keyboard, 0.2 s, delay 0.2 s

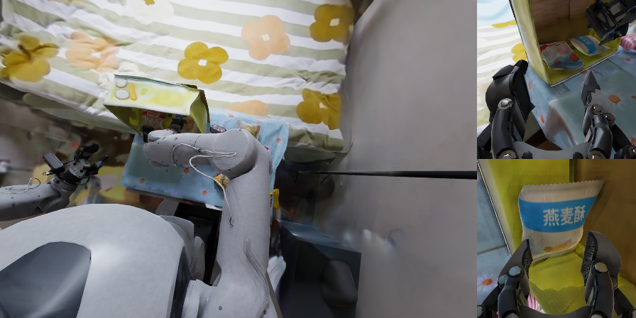R -250 790 251, -4 84 54, 11 -53 84, 58. L -537 721 131, 69 -1 72, 72 -1 -69, 55. Camera 868, 0 99 14, 100 0 0

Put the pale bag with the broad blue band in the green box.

R> x5
